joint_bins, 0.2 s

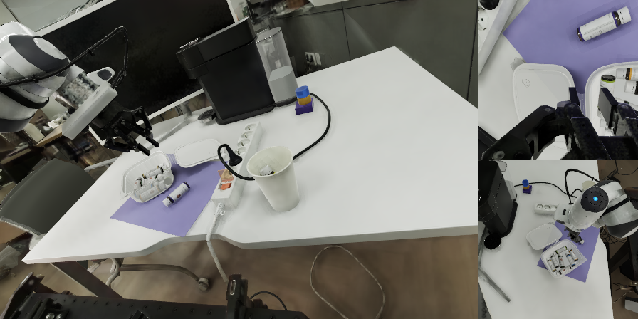R joints 33 10 -26 -144 -28 159 1, 491 38 142, 16 -24 -96, -51 81 -29, 29. Camera 38 -423 357, 76 40 -52, 22 -90 -38

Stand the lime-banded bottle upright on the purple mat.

130 141 133 136 131 131 135 83
